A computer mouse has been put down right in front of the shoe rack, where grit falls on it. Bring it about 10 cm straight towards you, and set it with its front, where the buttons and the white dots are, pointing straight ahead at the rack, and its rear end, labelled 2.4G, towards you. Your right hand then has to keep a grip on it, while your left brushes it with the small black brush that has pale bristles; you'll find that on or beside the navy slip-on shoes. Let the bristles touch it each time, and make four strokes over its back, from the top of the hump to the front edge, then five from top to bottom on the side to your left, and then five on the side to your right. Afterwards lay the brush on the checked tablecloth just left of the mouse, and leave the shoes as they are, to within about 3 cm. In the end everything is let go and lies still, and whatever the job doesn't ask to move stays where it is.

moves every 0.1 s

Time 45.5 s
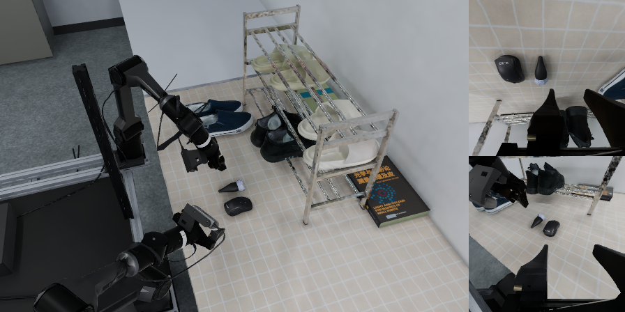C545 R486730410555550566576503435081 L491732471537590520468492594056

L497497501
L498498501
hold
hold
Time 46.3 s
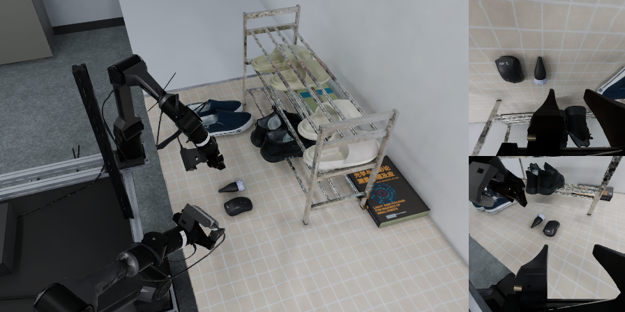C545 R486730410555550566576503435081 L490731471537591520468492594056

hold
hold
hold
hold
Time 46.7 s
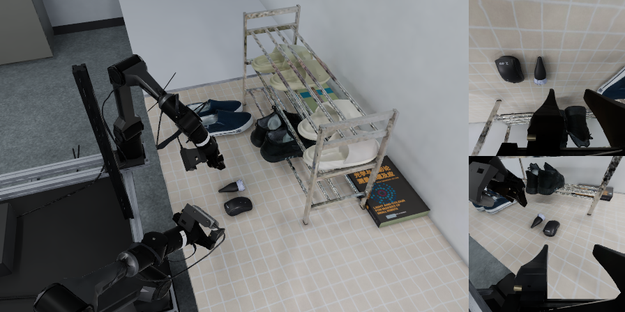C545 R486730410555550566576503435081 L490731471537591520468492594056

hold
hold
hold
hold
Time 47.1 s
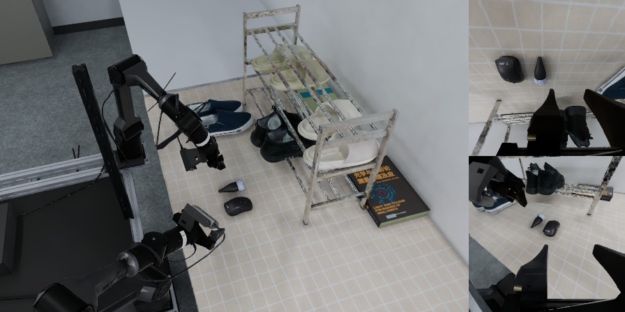C545 R486730410555550566576503435081 L490731471537591520468492594056

done
